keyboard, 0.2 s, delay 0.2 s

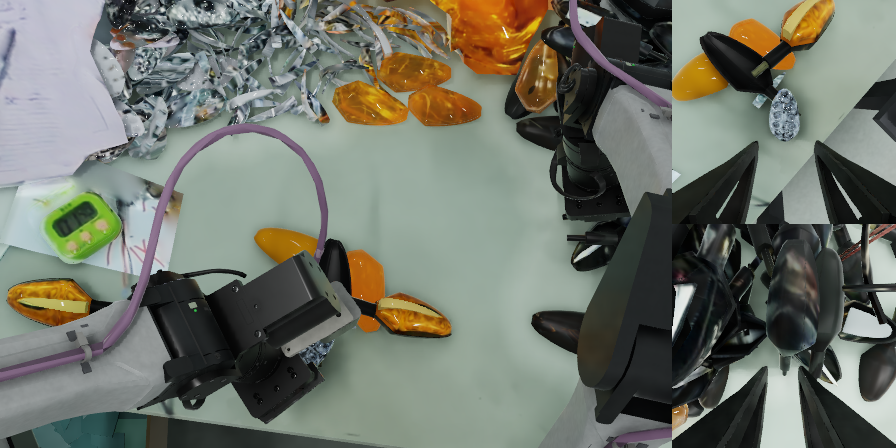R 366 776 333, 41 91 -1, -5 1 -100, 30. L 18 777 148, 34 94 11, 55 -10 -83, 57. Camera 839, 8 93 35, 100 -9 0

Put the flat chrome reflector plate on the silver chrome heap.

L> d2 f7 w1 x1
